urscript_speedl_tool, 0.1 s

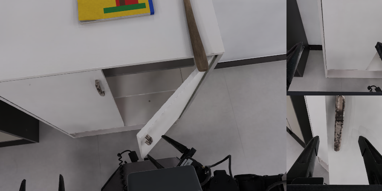R 39 662 69, -78 10 62, 62 -2 78, 58. L -304 801 -15, -13 15 98, 99 -5 14, 106. Camera 544, 0 95 30, 100 0 0

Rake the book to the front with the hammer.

speedl(in_tool([0.091, 0.114, -0.094, -0.24, 0.04, -0.01]), a=5) # right
rq_move(111) # right
speedl(in_tool([0.000, 0.000, 0.000, 0.00, 0.00, 0.00]), a=5) # left
rq_move(0) # left
